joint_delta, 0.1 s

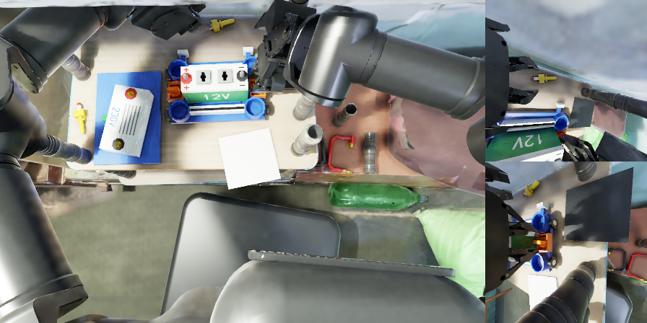R joints -77 -21 89 -93 141 -56 -44, 458 37 61, -4 39 -92, -100 -10 0, 27. L joints -84 34 -104 -59 53 22 -51, 613 173 61, 16 -53 -83, -96 -29 0, 45. Camera 168 55 730, 16 1 -99, 5 -100 0

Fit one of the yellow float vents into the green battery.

R500500500500500500500501 L500500500500500500500501
